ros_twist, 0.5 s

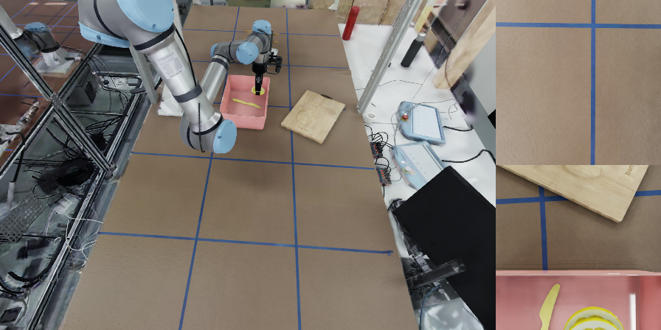R 412 -87 177, 0 0 -100, -5 -100 0, 57. L 388 827 238, 2 -3 -100, 0 -100 3, 87. Camera 415 -1124 1006, -3 57 -82, 100 6 1

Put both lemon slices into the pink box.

right_twist: {linear: {x: -0.023, y: -0.012, z: -0.154}, angular: {x: 0.00, y: 0.00, z: 0.00}}
right_gripper: {position: 0.018}
left_twist: {linear: {x: 0.000, y: 0.000, z: 0.000}, angular: {x: 0.00, y: 0.00, z: 0.00}}
left_gripper: {position: 0.087}
